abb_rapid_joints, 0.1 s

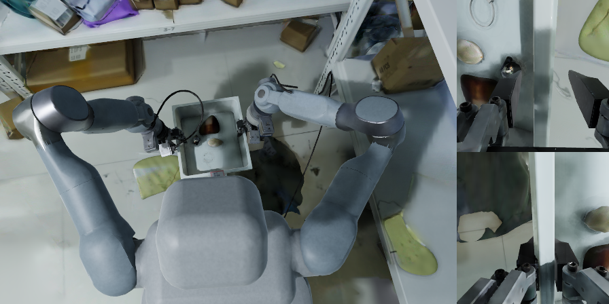R joints 25 54 -90 87 -28 37 -32, 461 -91 251, -3 31 -95, -9 95 31, 12. L joints -51 -68 135 -96 8 -19 2, 441 134 266, 4 -33 -94, -10 94 -33, 45. Camera -40 -23 1554, 32 -1 -95, -7 -100 -1
T_ROB_R: MoveAbsJ [25.2,53.8,-89.8,86.9,-28.2,36.6,-31.8], vmax, fine, tool0;
T_ROB_R: g_MoveTo 12.1;
T_ROB_L: MoveAbsJ [-50.9,-67.6,134.5,-96.4,7.7,-19.3,2.2], vmax, fine, tool0;
T_ROB_L: g_MoveTo 44.8;

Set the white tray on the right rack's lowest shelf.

T_ROB_R: MoveAbsJ [26.2,54.3,-91.5,86.9,-27.8,36.0,-30.7], vmax, fine, tool0;
T_ROB_R: g_MoveTo 0.0;
T_ROB_L: MoveAbsJ [-57.7,-63.8,136.7,-100.8,5.1,-20.6,3.8], vmax, fine, tool0;
T_ROB_L: g_MoveTo 45.0;
